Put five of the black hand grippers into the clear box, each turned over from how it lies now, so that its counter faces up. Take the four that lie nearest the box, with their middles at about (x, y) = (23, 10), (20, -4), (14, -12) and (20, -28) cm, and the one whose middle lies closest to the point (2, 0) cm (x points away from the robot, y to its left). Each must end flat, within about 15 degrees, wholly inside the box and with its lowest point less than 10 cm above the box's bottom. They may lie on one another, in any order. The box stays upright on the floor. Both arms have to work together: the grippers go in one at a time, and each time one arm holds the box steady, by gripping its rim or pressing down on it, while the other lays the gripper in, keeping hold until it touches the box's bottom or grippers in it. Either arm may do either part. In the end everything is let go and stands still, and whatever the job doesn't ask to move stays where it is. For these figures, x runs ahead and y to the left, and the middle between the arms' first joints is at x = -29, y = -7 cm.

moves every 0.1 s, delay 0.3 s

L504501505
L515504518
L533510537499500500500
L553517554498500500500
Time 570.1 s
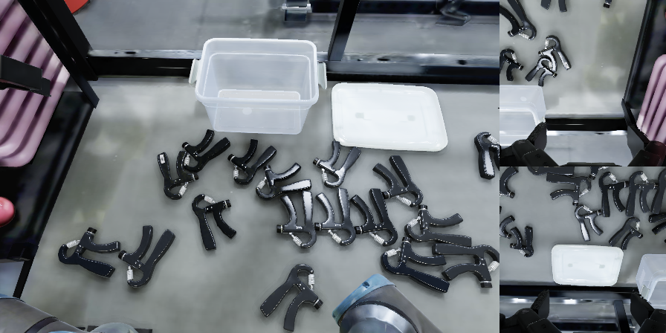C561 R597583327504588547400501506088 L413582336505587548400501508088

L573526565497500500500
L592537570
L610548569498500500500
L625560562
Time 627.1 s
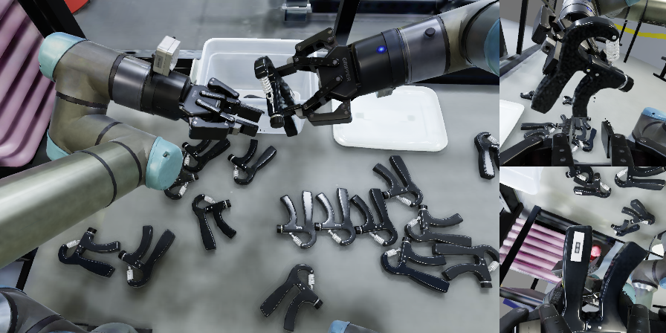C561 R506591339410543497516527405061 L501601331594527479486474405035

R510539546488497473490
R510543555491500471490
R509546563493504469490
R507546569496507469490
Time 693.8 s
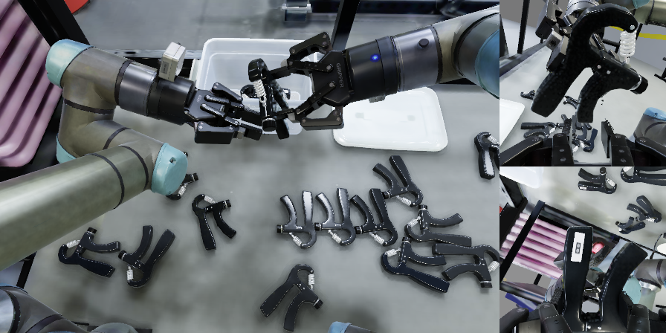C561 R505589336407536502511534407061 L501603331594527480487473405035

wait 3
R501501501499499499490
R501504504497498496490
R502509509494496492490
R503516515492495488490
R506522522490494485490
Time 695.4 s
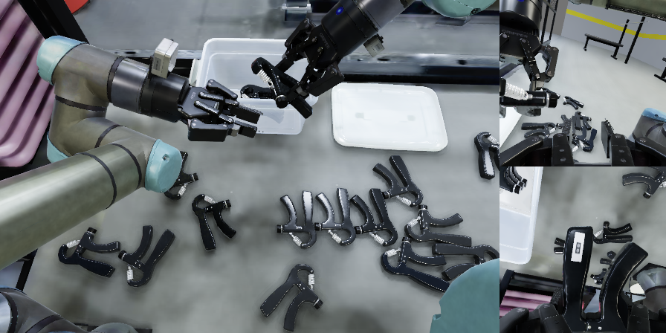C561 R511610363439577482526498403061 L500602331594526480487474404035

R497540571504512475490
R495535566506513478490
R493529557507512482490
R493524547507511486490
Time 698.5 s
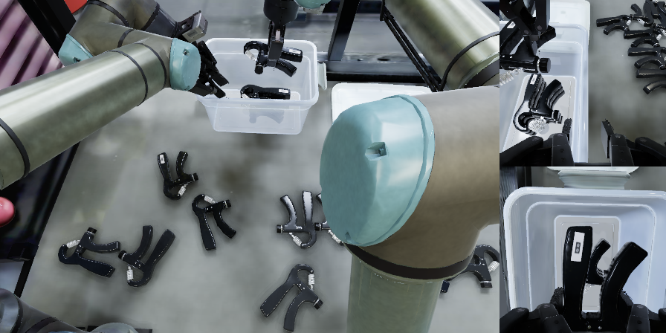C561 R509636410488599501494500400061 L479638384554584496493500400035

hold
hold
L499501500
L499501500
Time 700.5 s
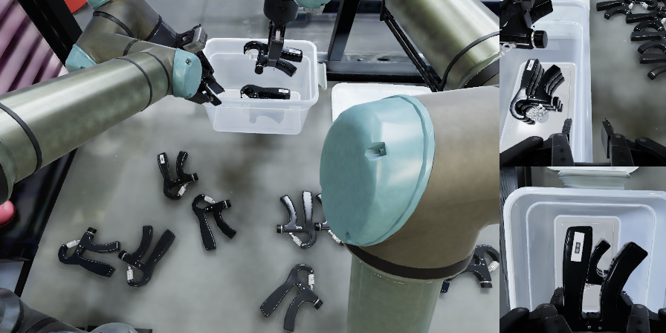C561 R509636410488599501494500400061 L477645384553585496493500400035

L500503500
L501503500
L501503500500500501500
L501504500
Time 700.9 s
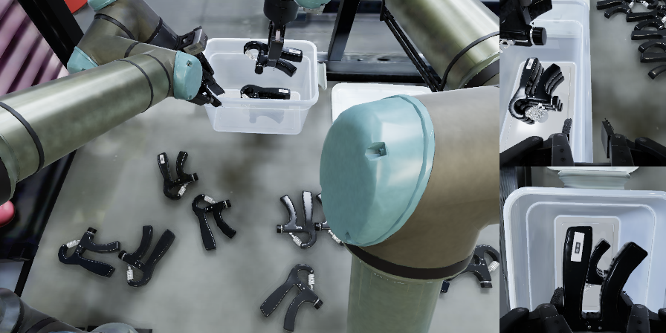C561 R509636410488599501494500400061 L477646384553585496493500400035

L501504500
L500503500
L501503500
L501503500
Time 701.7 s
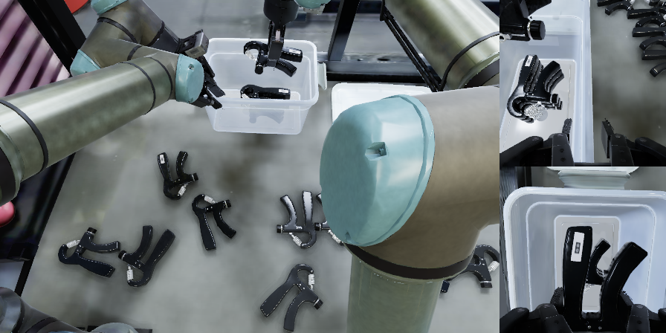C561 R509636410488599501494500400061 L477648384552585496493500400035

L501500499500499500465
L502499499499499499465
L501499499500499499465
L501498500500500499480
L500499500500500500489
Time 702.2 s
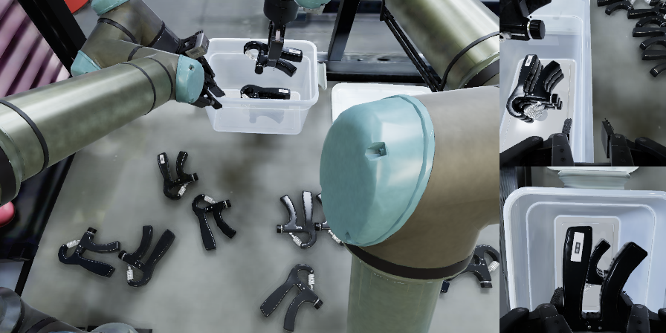C561 R509636410488599501494500400061 L478649383552585496494499400020

L500499501500500500489
L500500500500500500489
hold
hold
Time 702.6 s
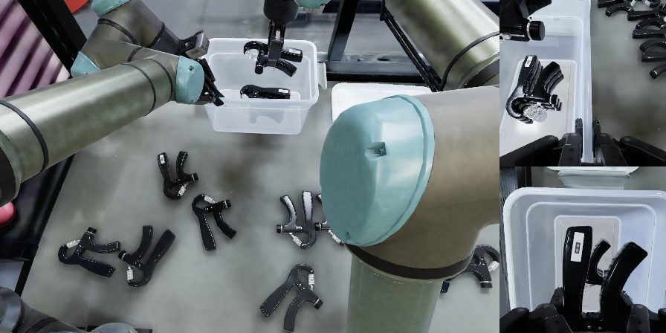C561 R509636410488599501494500400061 L478648383553585496494499400012

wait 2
R497518503499501500490
R491557507499503500490
R486593508499504501490
R487590503499503501490
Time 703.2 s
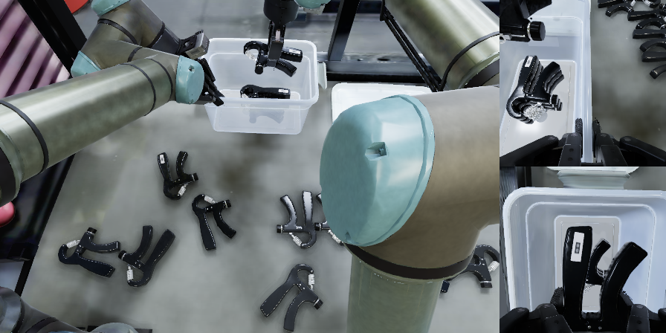C561 R509637410488599501494500400061 L478648383553585496494499400012

R493550500
R497515500
R498502500
R499502500
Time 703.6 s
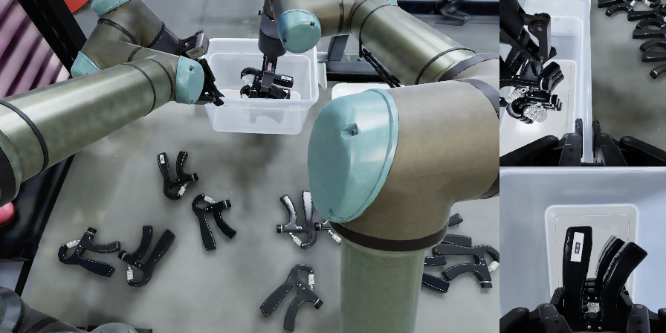C561 R506664412487599500490499401061 L478648383553585496494499400012

R499502499
R499502499
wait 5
R500502500
R500504500
R500505500
R500505501
R500504501
R500504500
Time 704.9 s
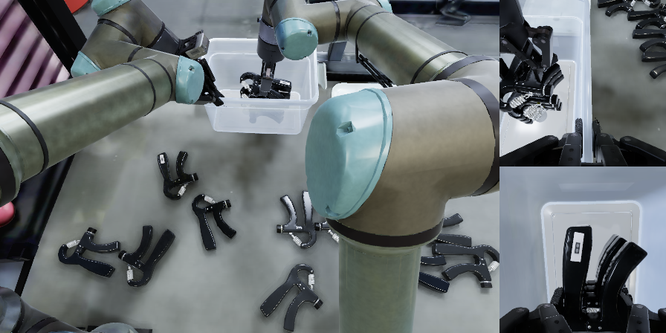C561 R505665412487599500490499401061 L478648383553585496494499400012

R500503500
R500503500
R500503500
R500503500
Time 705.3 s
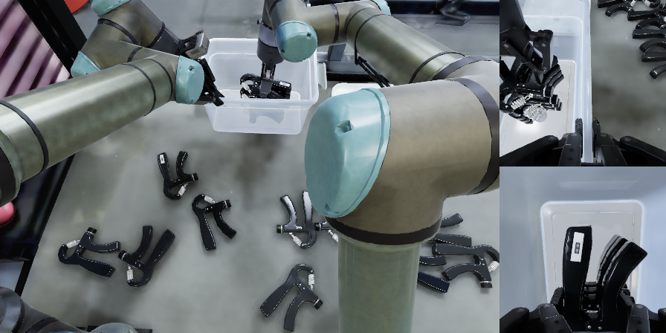C561 R505667412487599500490499401061 L478648383553585496494499400012

R500503500
R500503500
R500503500
R500503500
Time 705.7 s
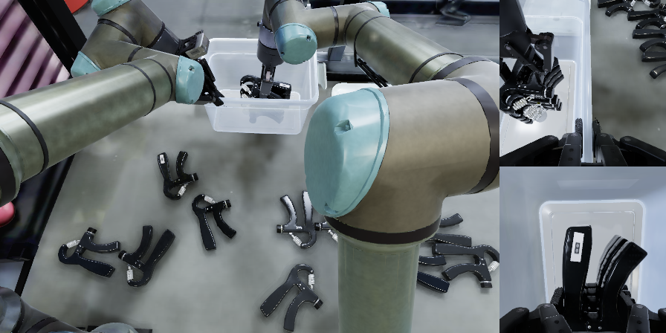C561 R505668412487599500490499401061 L478648383553585496494499400012

R500503500
R500503500
R500503500
hold
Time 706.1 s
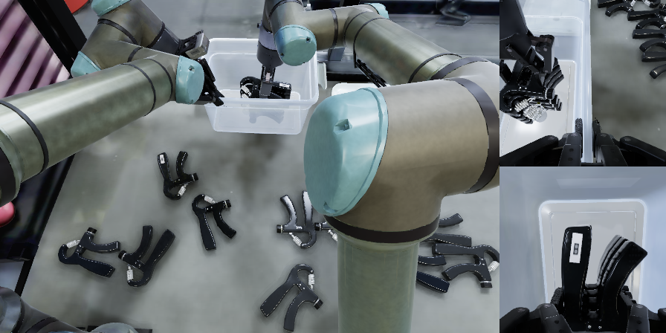C561 R505669412487599500490499401060 L478648383553585496494499400012

hold
hold
hold
R501499500500501499514
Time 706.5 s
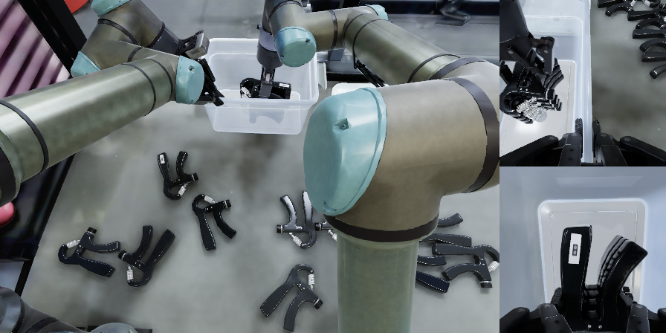C561 R505670412487599500490499401060 L478648383553585496494499400012

R501499500500501499514
R501499500500501499514
R500499500500500500507
hold
hold
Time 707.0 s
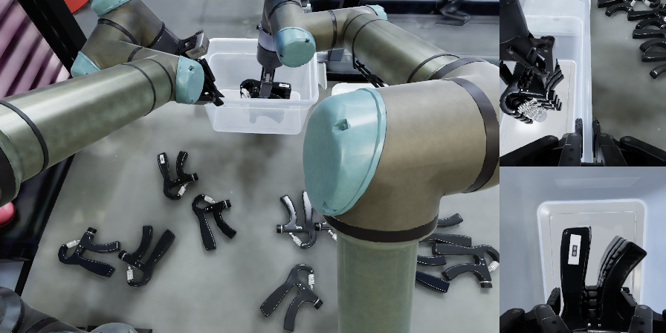C561 R505670412488599500489499401074 L478648383553585496494499400012

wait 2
R500499501 L500499500500500500524
R500498501 L500499500500500500524
R500493500 L500493499500500500524
R500488499 L500487498500500500515
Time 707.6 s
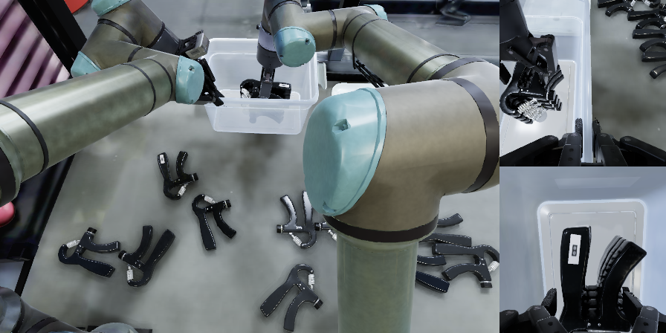C561 R505670412488599500489499401074 L478648383553585496494499400012

R500483500 L500482497
R500482501 L500482497
R500482500 L501482497
R500482500 L501481497
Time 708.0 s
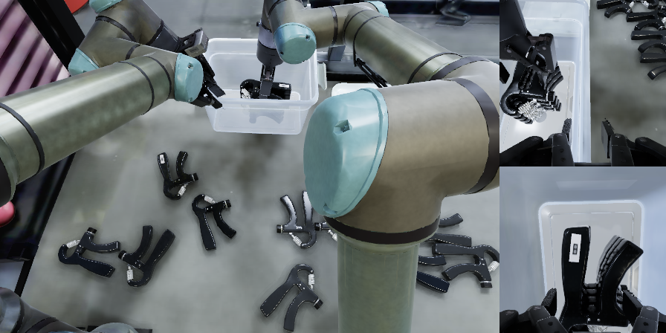C561 R505666412488599500489499401074 L478645383553585496494499400035

R500488500 L501487498
R500488500 L500490494
R500487500 L500492490
R500482500 L499490485
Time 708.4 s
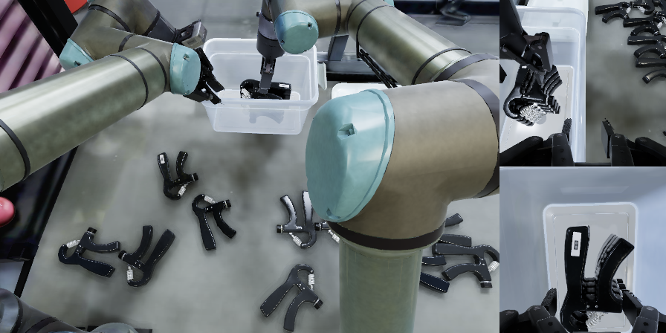C561 R505661412488599500489499401074 L478639382553585496494499400035

R500483500 L499490485
R500488500 L500493490
R500494500 L500496496
hold
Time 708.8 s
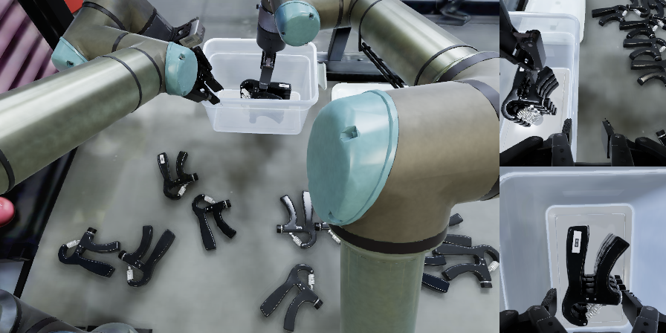C561 R505656412488599500489499401074 L477637377553585496494499400035

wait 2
R518485498500499496500
R553460492500497490500
R568448489500496487500
R546465492500497492500
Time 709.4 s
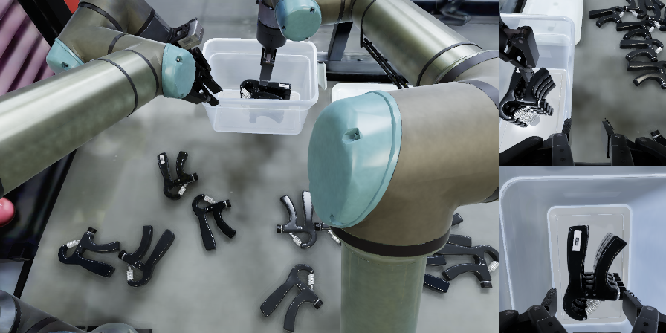C561 R506654411489599500489499401074 L477636376553585496494499400035

R514490497500499497500
hold
hold
hold
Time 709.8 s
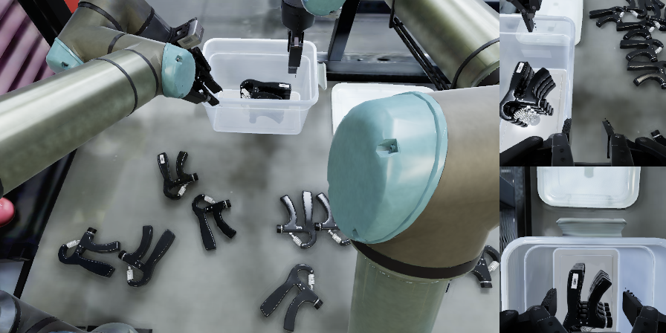C561 R523641409500600500493500400074 L477636376553585496494499400035

hold
L501500499
L501501498499498500500
L502503496497496500500
L502506494495494500500
L503508492493493500500
L503510490492491501500
L504511488490489501500
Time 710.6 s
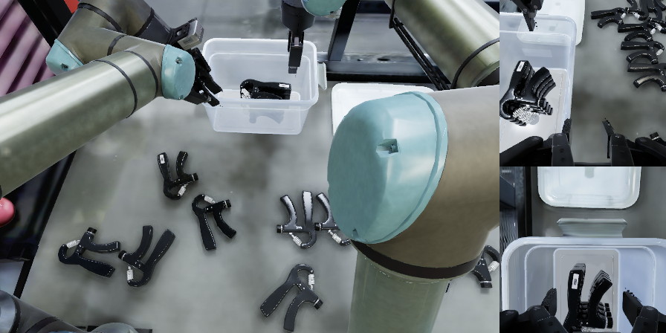C561 R523641409500600500493500400074 L478636375553585496498496400035

L504513486489487501500
L504513485487485501500
L504514483486484502500
L505515482485483502500
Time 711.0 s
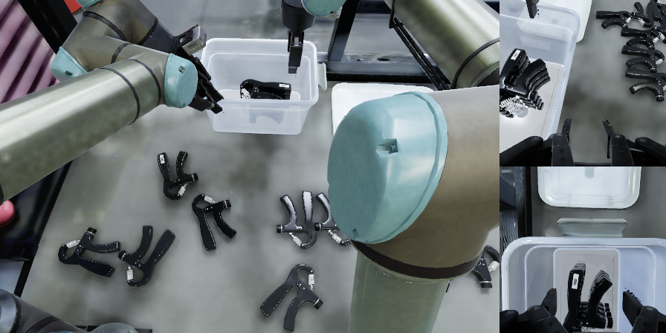C561 R523641409500600500493500400074 L479640372553584493511485402035

L505516480484482502500
L505517480483480502500
L504517478483479503500
L504517477482479504500
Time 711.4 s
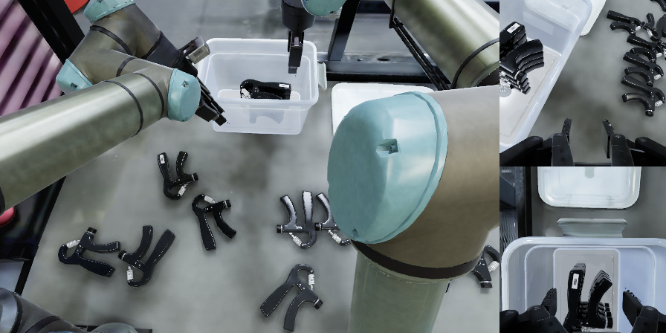C561 R523641409500600500493500400074 L480645366553584489531468410035

L504517476481478505500
L503518476480478505500
L503519474480477505500
L502518474481477505500
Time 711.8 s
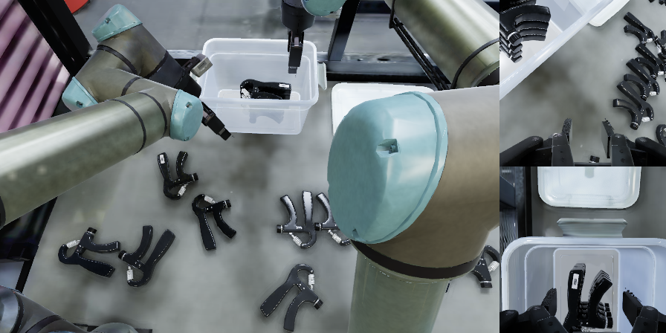C561 R523641409500600500493500400074 L481651358553583484555452431035

L502517473481476506500
L502517473480477507500
L502517472480477507500
L501517473480477508500
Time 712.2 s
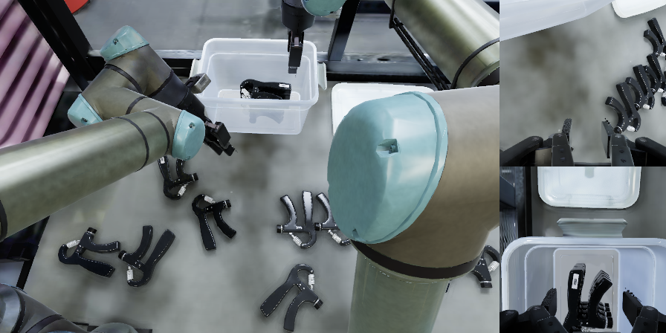C561 R523641409500600500493500400074 L482657349553583480574444463035

L500517472480477508500
L499515473481478508500
L499515473481478508500
L499514474482479509500
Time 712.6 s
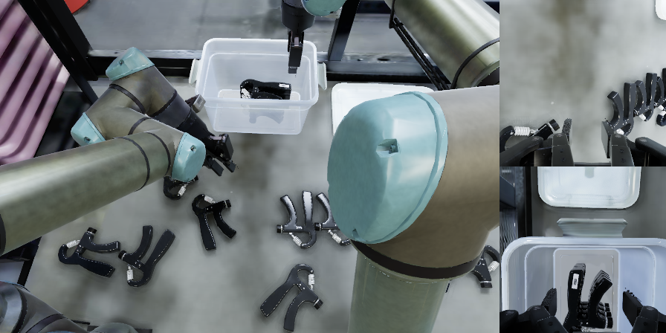C561 R523641409500600500493500400074 L482663339551582474585447501035

L499514475482479509500
L498513476484481509500
L497512477485481509500
L497511478485483508500
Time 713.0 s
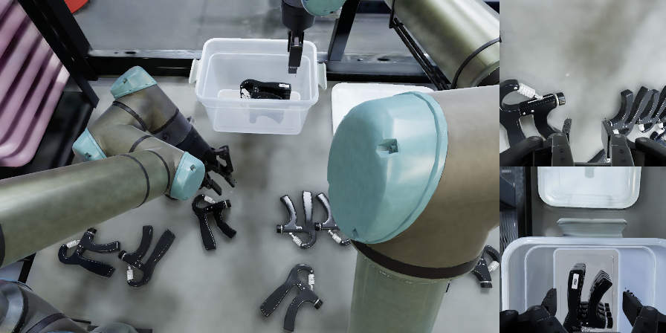C561 R523641409500600500493500400074 L482668330550581469585460535035

L497510479486484508500
L498509481487485507500
L498509481488486508500
L498508484490488506500
